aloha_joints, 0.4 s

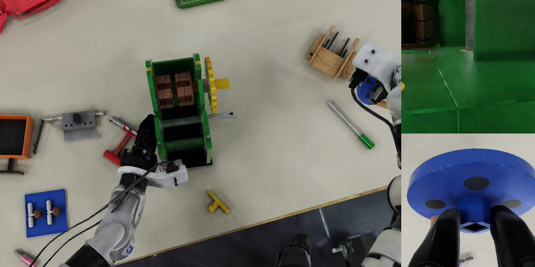R joints -71 -66 46 49 1 37 70, 332 -377 76, 26 -9 -96, 59 -77 23, 19. L joints -51 55 -67 -10 18 26 10, 376 62 71, 85 -47 -24, -23 6 -97, 32. Camera 149 32 835, 24 -7 -97, -27 -96 0
[-0.896, 0.966, -1.166, -0.167, 0.323, 0.460, 0.175, 0.39, -1.244, -1.160, 0.807, 0.861, 0.011, 0.654, 1.222, 0.23]

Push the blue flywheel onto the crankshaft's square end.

[-0.896, 0.966, -1.166, -0.167, 0.323, 0.460, 0.175, 0.00, -1.201, -1.219, 0.761, 0.747, 0.062, 0.597, 1.256, 0.00]
